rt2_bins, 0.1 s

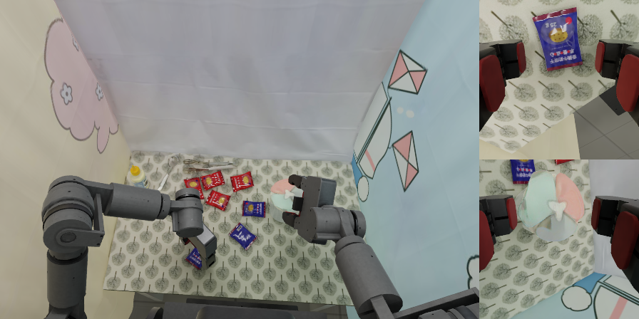R 475 -150 224, 49 16 -86, 87 -12 47, 106. L 307 181 65, -8 4 -100, -71 -70 3, 106. Camera 37 11 1261, 49 3 -87, 6 -100 0

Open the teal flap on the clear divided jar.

0 128 128 127 128 128 128 0 129 128 128 128 127 124 0
